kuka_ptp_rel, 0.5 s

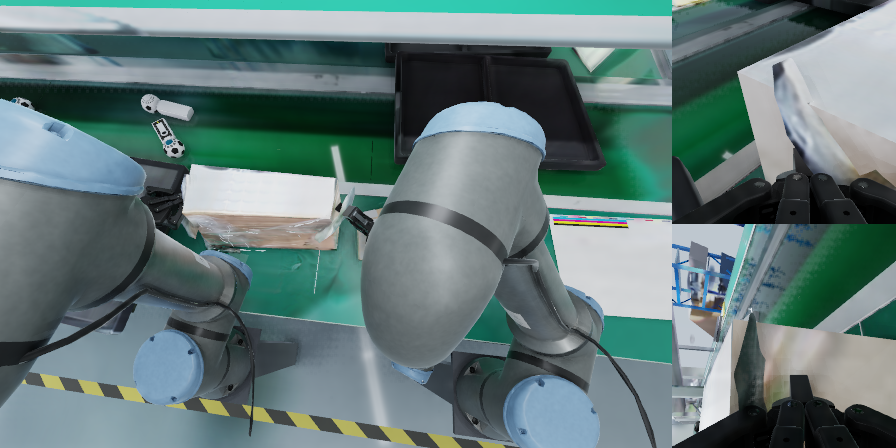R joints -22 -131 -152 84 74 82, 362 52 118, 59 74 -32, -3 -38 -93, 0. L joints -11 -83 -143 -86 40 143, 364 424 118, 67 -56 -48, -67 -74 -8, 0. Camera 73 -6 758, 36 10 -93, 11 -99 -6

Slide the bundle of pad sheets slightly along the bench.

R: PTP_REL {A1 -1.56, A2 1.51, A3 0.73, A4 -1.97, A5 1.81, A6 -0.86}
L: PTP_REL {A1 -0.67, A2 0.57, A3 0.37, A4 -0.33, A5 -0.45, A6 -0.80}
